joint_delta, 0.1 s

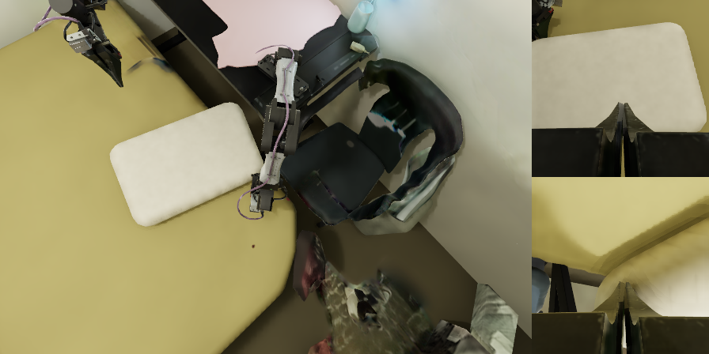R joints -146 165 90 -22 15 -2, -300 -511 51, -4 28 -96, -59 77 24, 0. L joints -143 124 85 15 -25 -5, -430 -46 415, -41 -83 -37, -88 47 -9, 0. Camera -538 -662 1111, 25 11 -96, 65 -76 8

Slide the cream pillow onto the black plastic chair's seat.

R499451424523541509500 L511538495493520509500
